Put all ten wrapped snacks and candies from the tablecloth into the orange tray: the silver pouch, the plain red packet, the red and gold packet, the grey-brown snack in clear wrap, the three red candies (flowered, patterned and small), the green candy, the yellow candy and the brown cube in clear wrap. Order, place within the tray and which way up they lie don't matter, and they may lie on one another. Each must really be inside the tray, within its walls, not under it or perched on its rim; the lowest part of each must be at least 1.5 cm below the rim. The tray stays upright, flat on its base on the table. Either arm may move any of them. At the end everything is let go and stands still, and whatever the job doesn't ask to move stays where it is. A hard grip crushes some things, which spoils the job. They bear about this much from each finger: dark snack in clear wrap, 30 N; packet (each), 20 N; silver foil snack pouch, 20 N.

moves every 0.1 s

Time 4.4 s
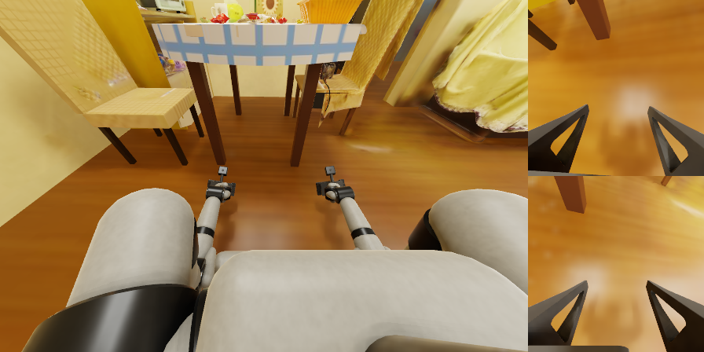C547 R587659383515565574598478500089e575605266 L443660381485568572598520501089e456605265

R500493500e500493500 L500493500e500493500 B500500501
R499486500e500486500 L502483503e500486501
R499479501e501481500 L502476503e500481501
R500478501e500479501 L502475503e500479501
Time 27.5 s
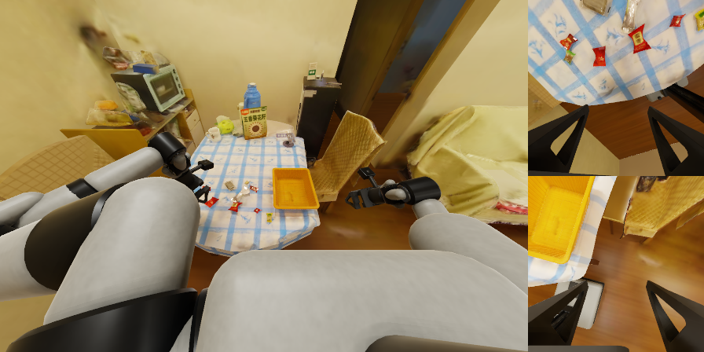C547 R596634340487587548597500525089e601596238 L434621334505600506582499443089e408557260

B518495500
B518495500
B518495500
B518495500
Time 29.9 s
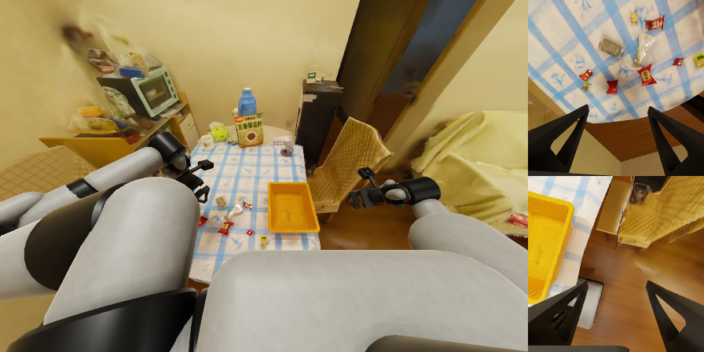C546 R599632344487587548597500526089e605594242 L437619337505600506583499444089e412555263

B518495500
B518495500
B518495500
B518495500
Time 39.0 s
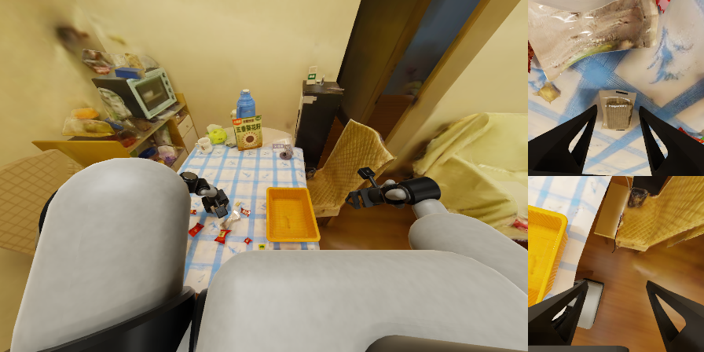C545 R598631344487587548597500525089e603593242 L444665351501600500417500445062e425570280

L500499501500500500495
L501499500500500500495
L500499500500500500495
L500500500500500500495
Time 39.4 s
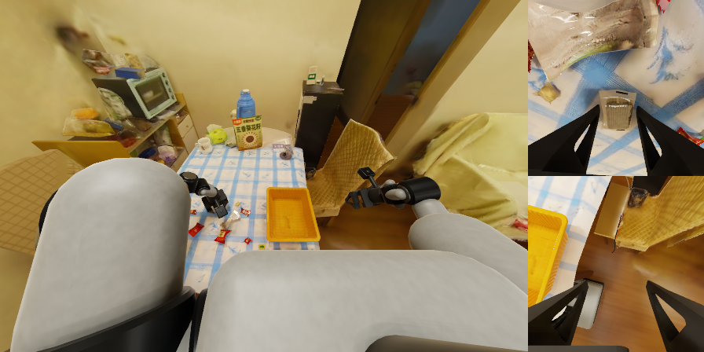C545 R598631344487587548597500525089e603593242 L444665351501600500417500445055e425570280

L500500500500500500495
L501500500500500500495
L500500500500500500495
hold
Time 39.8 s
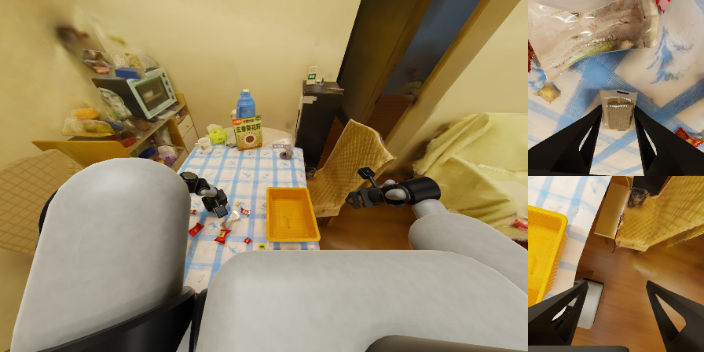C545 R598631344487587548597500525089e603593242 L444665351501600500417500445048e425570280

hold
hold
L504487500500500500495
L508476500500500500495
L519462502500494501495
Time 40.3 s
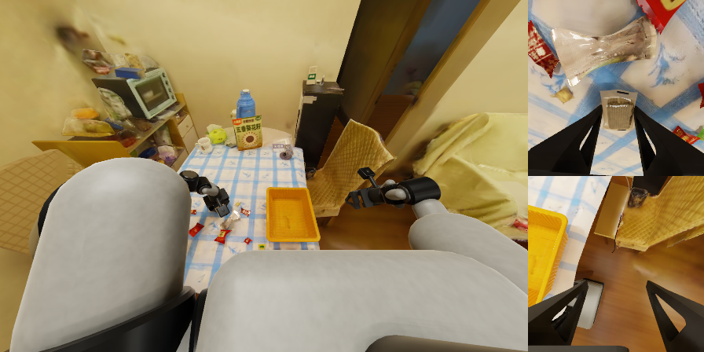C545 R598631344487587548597500525089e603593242 L447662350502600499416501445047e424569279

L525452505501487502509
L543457505501485500500
L552468503500483501500
L562483501500482500500
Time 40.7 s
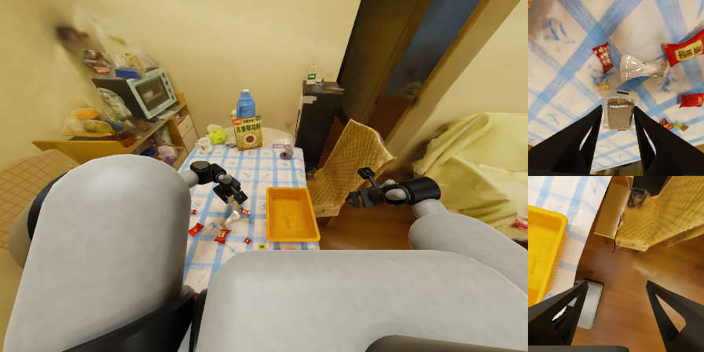C545 R598631344487587548597500525089e603593242 L461645353499600500432499427047e421563278

L572490502500483498500
L572493503500484499500
L572493504501484499500
L574492504501483498500
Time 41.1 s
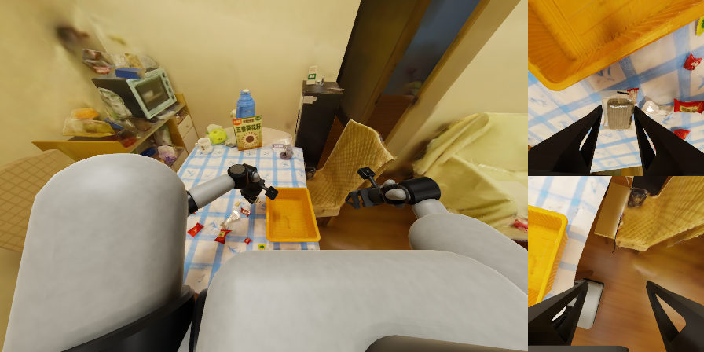C545 R598631344487587548597500525089e603593242 L493644352500600498456498410047e435574285

L574490506501483499500e548508532
L572492506501483499500e554500535
L572490509502483499500
L569504509502483499500
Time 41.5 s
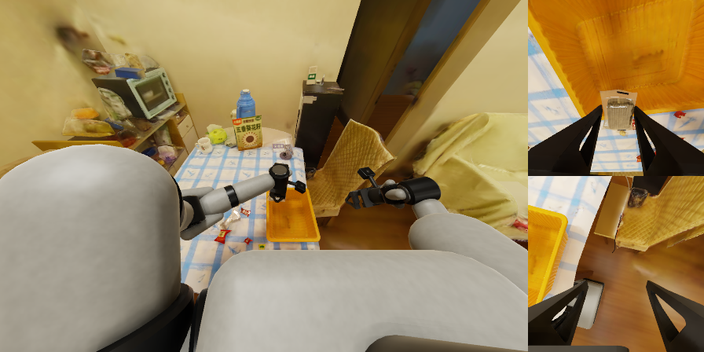C545 R598631344487587548597500525089e603593242 L517643353500600498479498402047e453578296

L567520504501483499500
L552537500500487499500e562508505
L540546496499493498500e552508498
L523537498500496499500
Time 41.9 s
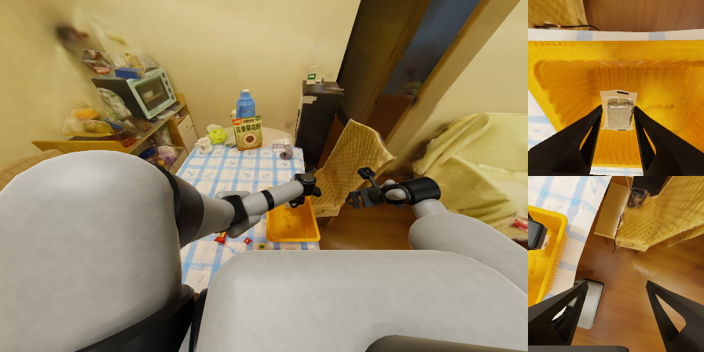C545 R598631344487587548597500525089e603593242 L537659354499600499498499400047e479582298

L516528498
L511511501
L507500502
L502498502
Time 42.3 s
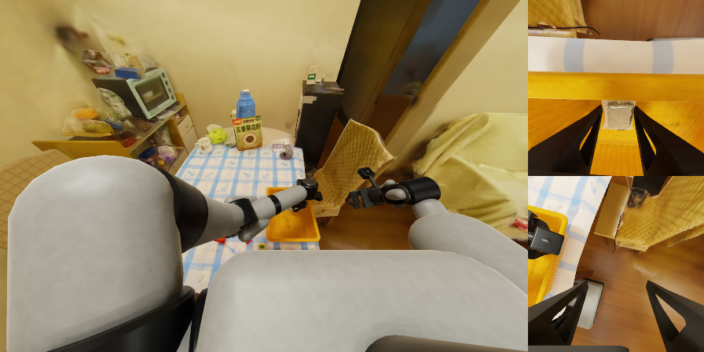C545 R598631344487587548597500525089e603593242 L540664354499600499498499400047e485583297

L501499502
L501499502
L501499502
L502499501
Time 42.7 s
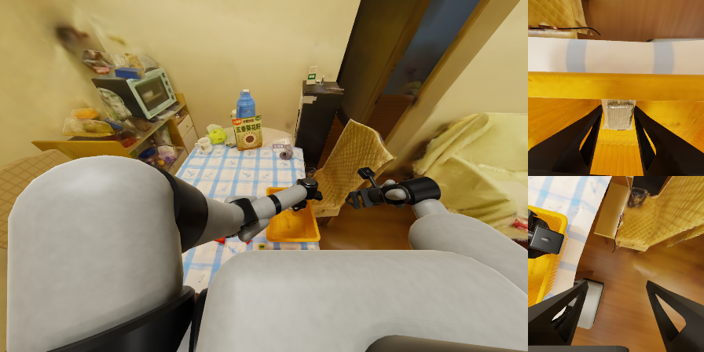C545 R598631344487587548597500525089e603593242 L540664354500600499498499400047e485583297

hold
hold
hold
hold
L500498500500500500514
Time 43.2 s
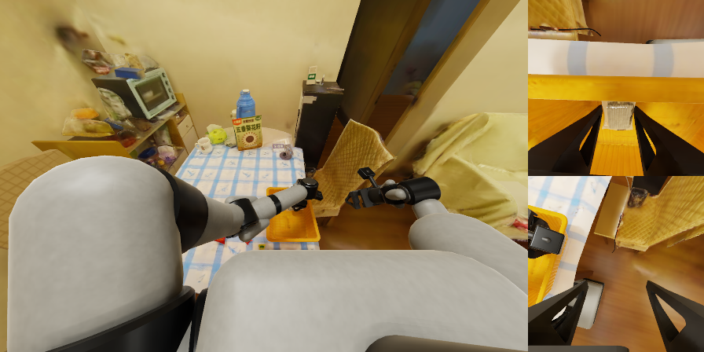C545 R598631344487587548597500525089e603593242 L541664354500600499498499400050e485583297

L499498500500500500510
L496490499
L494482498
L484470497499495501500
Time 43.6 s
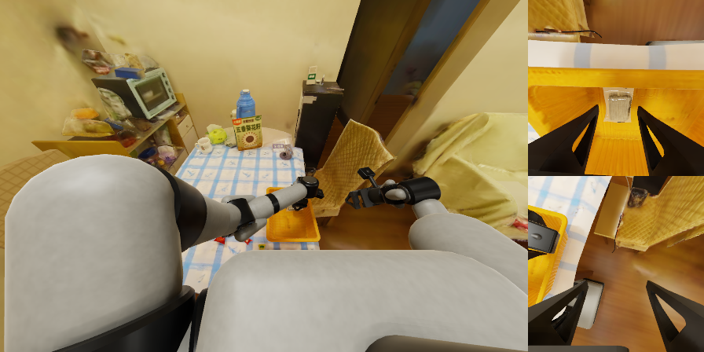C545 R598631344487587548597500525089e603593242 L541660354501600500498500400058e483583297

L477460496499490501500
L463457494500487501500
L451461489500484501500
L436480485499482502500e447481501
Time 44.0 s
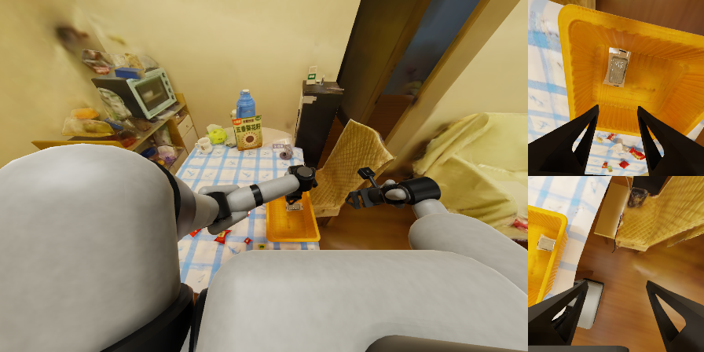C545 R598631344487587548597500525089e603593242 L527642351503600500520499402058e466578299

L430495484499483502500e446486492
L427504484500483503500
L428507483499482502500
L430510479498481501500
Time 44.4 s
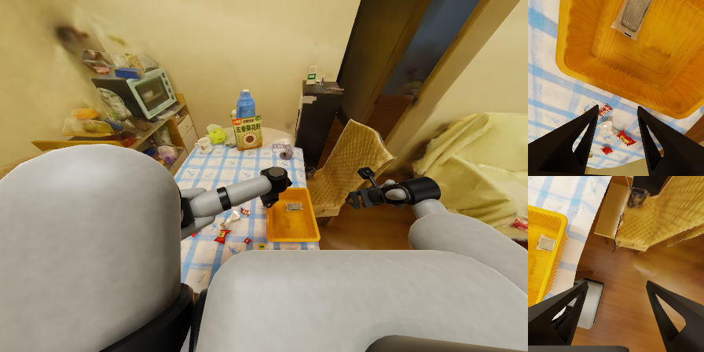C545 R598631344487586549597500525089e603593242 L500641345502600501542500409058e447577291

L430511478498481502500
R500497499 L431510475498481502500
R502495500 L435507475498482501500
R501498501 L441514477498486501500e476500462
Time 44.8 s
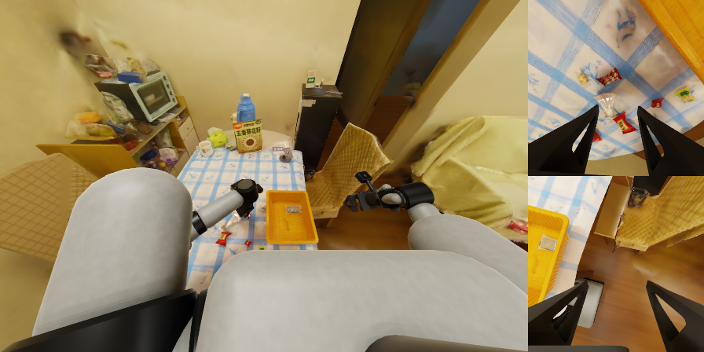C547 R600639342486587548596500528089e606596239 L475654335501600502566500425058e438588269

R500504500 L448522479498490501500e482505465
R500506500 L467526482497496500500
R499504500 L483525486
R500503499 L495514493
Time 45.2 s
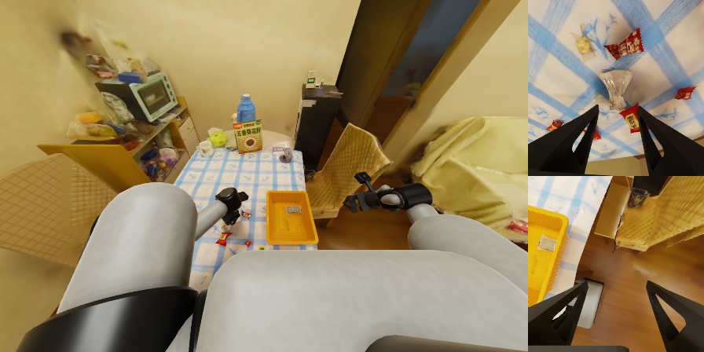C547 R600640342486587548596500528089e606596239 L463662330500600500570500428058e435591259

L499505496
L502500499
L502499500
L502499500
L502499500
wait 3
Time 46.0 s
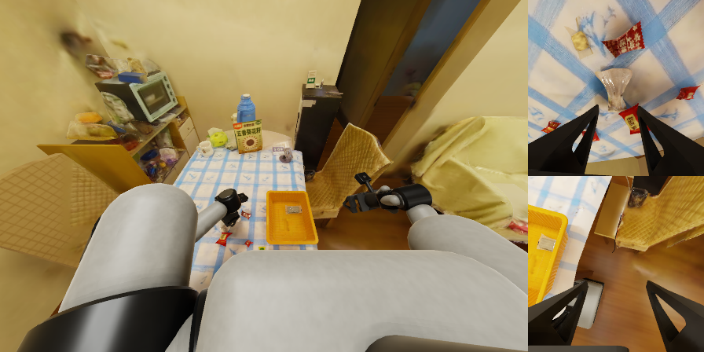C547 R600640342486587548596500528089e606596239 L462664329500600499570499429058e435592259

L499502504500500500516
L498504510500499501516
L497511507500499501509
L499515506
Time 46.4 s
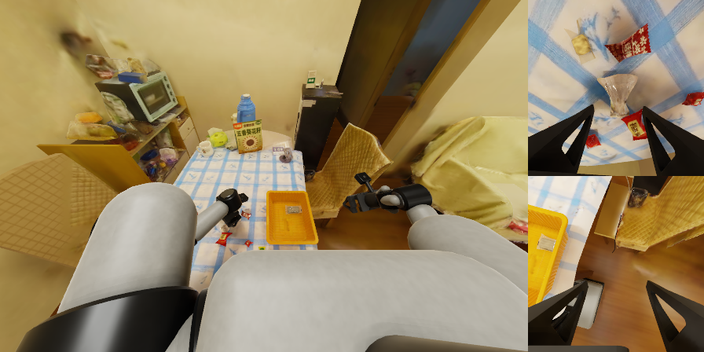C547 R600640342486587548596500527089e606596239 L462667331500600500570500429073e437593260

L499518501
L499521496
L499515497
L498509500
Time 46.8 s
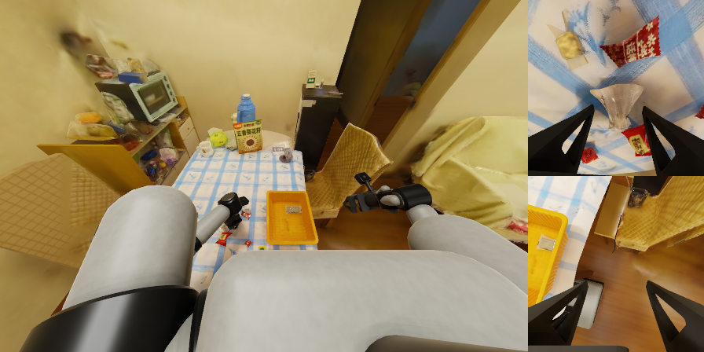C547 R600640342486587548596500527089e606596239 L463674331501600499570499429073e440597259

L498504501
L497501500
L498500499
L498500500
L497500499
L497500499
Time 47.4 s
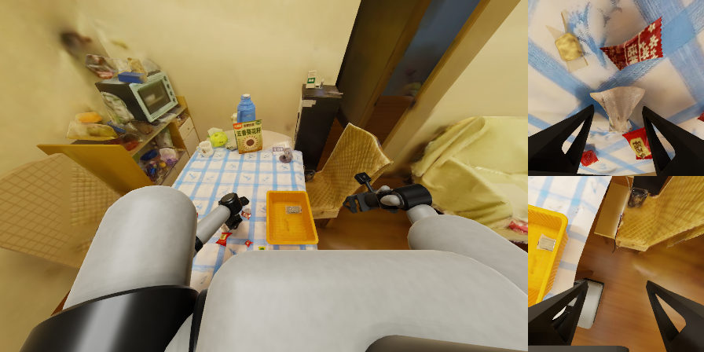C547 R600640342486587548596500527089e606596239 L463674331501600499570499429073e441597259

L498500499
hold
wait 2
L499499500500500500495
L499499500500500500495
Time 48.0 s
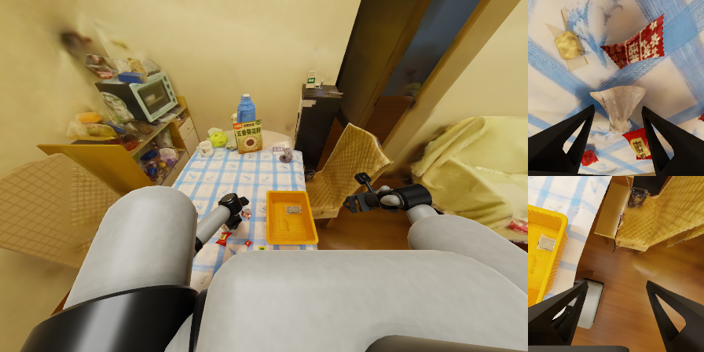C547 R600640342486587548596500527089e606596239 L462674331500600499570499429071e441597259

L500499500500500500495
L500500500500500500495
L500499500500500500495
L500499500500500500495
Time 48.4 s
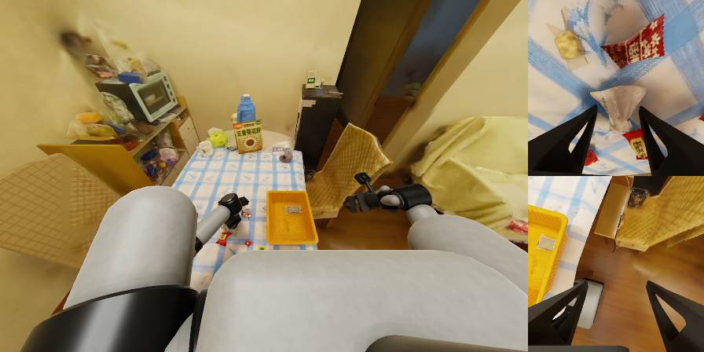C547 R600640342486587548596500527089e606596239 L462674331500600499571499429062e441597259

L500499500500500500495
L500499500500500500495
L500499500500500500495
L500500500500500500495
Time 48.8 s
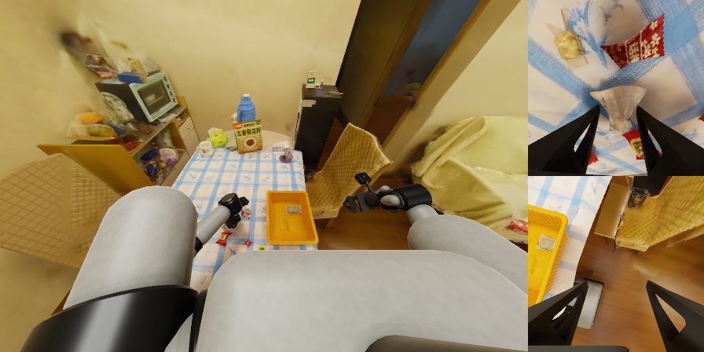C547 R600640342486587548596500527089e606596239 L462674331500600499571499429054e441597259

L500499500500500500495
L500499500500500500495
L500500500500500500495
L500500500500500500495
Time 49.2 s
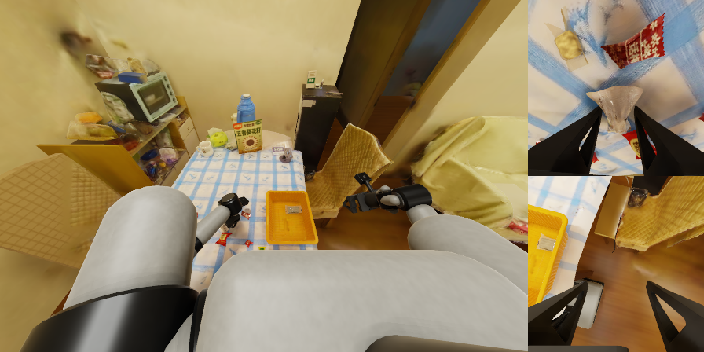C547 R600640342486587548596500527089e606596239 L462674331500600499571499429048e441597259

hold
hold
L501488500500500500495
L502477500500500500509
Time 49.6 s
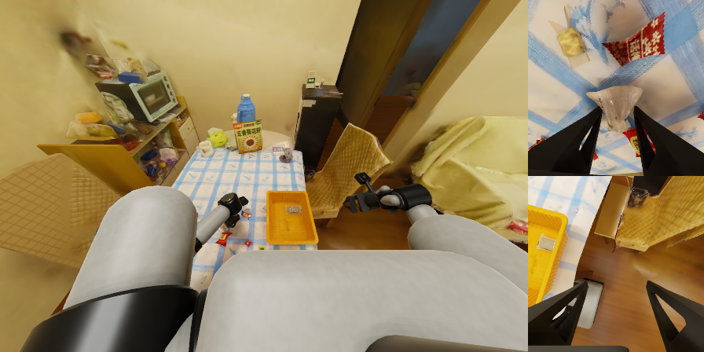C547 R600640342486587548596500527089e606596239 L462673331500600499571499430047e440596259

L511462501500505500500
L521453504500511500500
L535454507501514500500
L544460509502514501500
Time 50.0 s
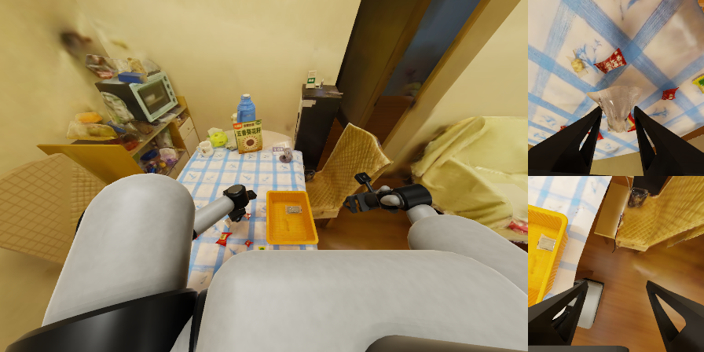C547 R600640342486587548596500527089e606596239 L473657331499600499560499420048e436587267

L555468507501515500500
L561472510501515499500
L561474511501515499500
L562474509501515499500
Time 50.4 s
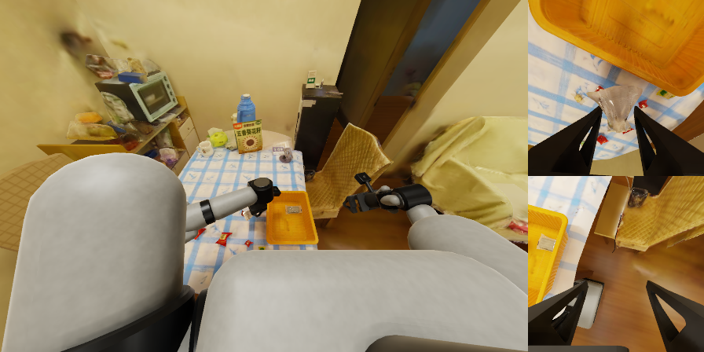C547 R600640342486587548596500527089e606596239 L496648334500600499541499409048e444580281

L563474508501515499500
L564475507501515500500
L564488506500516500500
L565501505500516499500
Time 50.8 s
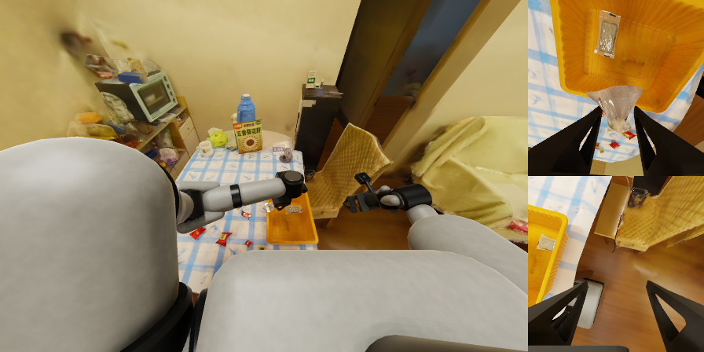C547 R600640342486587548596500527089e606596239 L518642337499600501524501403048e457575293

L553525501499516499500
L543543498499516499500e535517498
L528552496499511500500e530520492
L522549496499507500500
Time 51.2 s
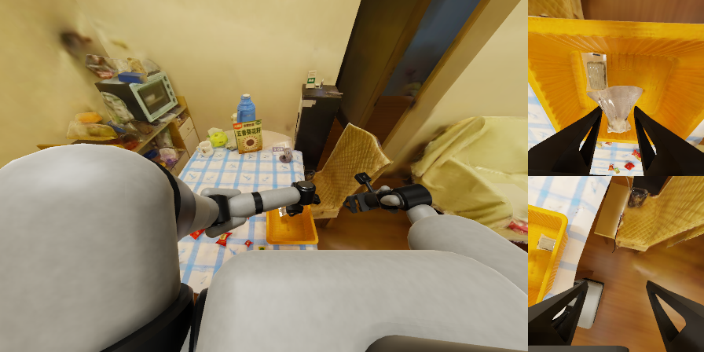C547 R600640342486587548596500527089e606596239 L535660339499600500503500400048e472582293

L520536496499504499500
L515524498
L509510500
L506500500
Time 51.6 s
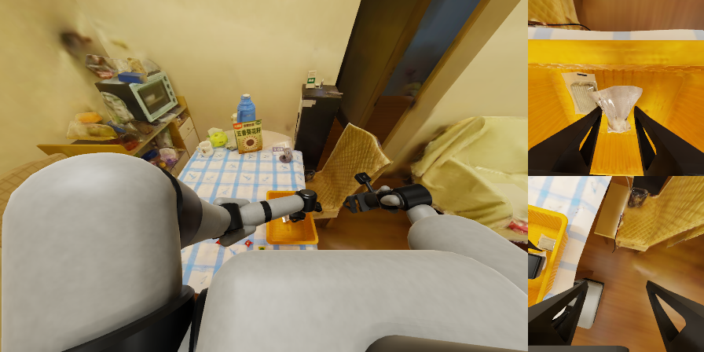C547 R600640342486587548596500527089e606596239 L539669338499600499501499400048e479586290

L503498500
L502498500
L502499500
L502499500
L502498500
L502498500
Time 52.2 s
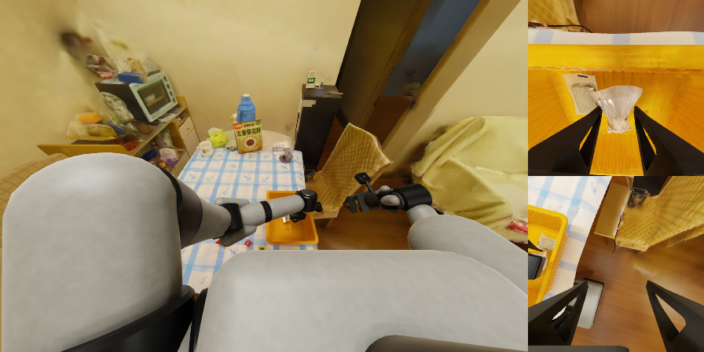C547 R600640342486587548596500527089e606596239 L539669338500600499501499400048e479587290

hold
L501498500500500500514
L500497500500500500510
L497489500
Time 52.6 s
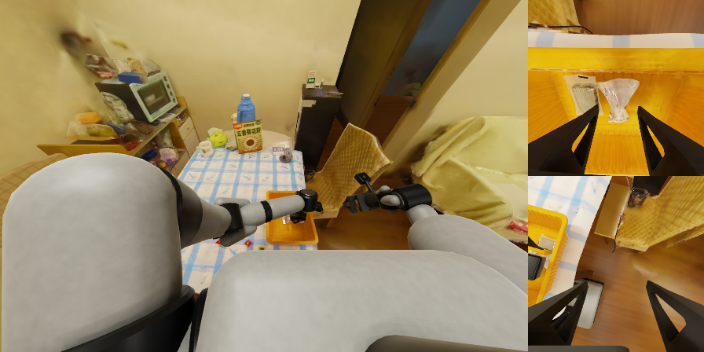C547 R600640342486587548596500527089e606596239 L540668338501600499501499400058e478586291

L494482499
L480470499500496501500
L470462496499492502500
L452466496500488502500
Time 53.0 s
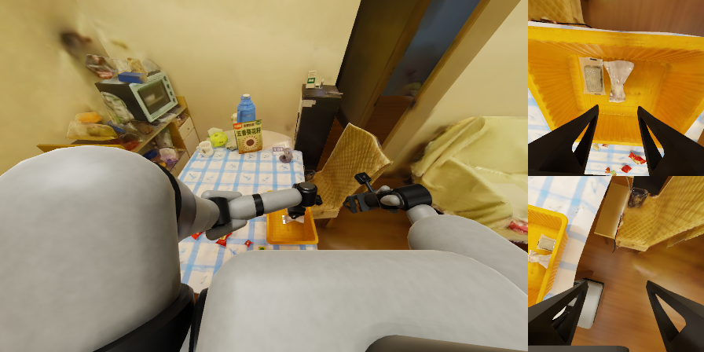C547 R600640342486587548596500527089e606596239 L534654337502600501508500400058e469582292

L439473494500485501500
L427492490498483502500
L424504491498482502500
L426511488498482502500
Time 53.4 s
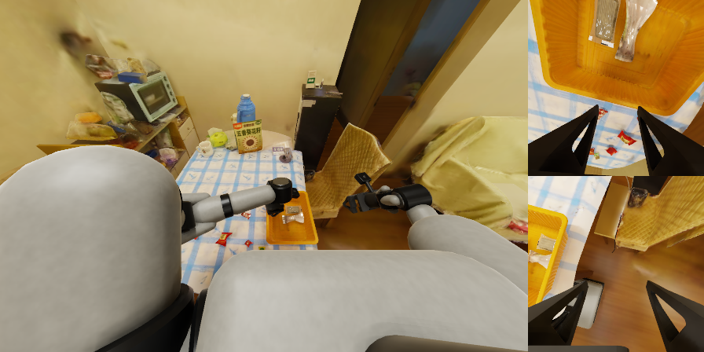C547 R600640342486587548596500527089e606596239 L508649335501600502530501404058e450580285

L427514484498483501500
L429512484498483501500
L428512484498483501500
L430512483497483501500
